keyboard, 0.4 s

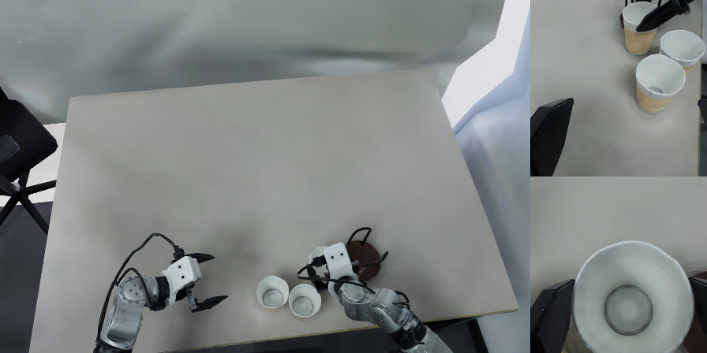R 118 954 282, -27 65 71, 93 -1 37, 71. L -115 855 220, 82 49 30, 35 -1 -94, 81. Camera 1042, -2 88 47, 100 2 0

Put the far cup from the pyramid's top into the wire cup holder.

R> a4 r38 w7 q7 x2
